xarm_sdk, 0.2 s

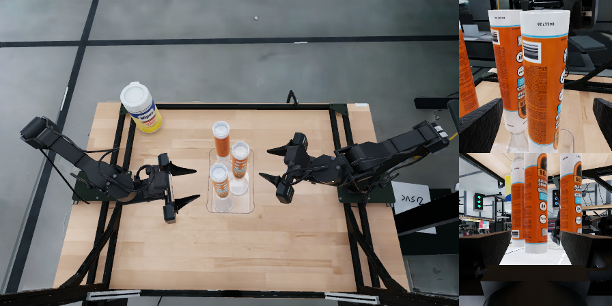R -24 -93 332, 32 86 -40, -93 35 0, 68. L -76 110 306, 20 -97 -13, -98 -20 0, 67. Camera -290 1 1029, 39 1 -92, 0 -100 -1
right.set_servo_cartesian([-24.4, -93.5, 331.6, 179.3, 66.2, -111.4])
right.set_gripper_position(723)
left.set_servo_cartesian([-75.9, 109.5, 306.0, -178.4, -82.4, -80.1])
left.set_gripper_position(718)

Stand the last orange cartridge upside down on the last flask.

right.set_servo_cartesian([-24.3, -93.5, 331.6, 179.6, 66.2, -111.1])
right.set_gripper_position(729)
left.set_servo_cartesian([-76.8, 113.4, 308.9, -181.5, -82.0, -77.0])
left.set_gripper_position(723)
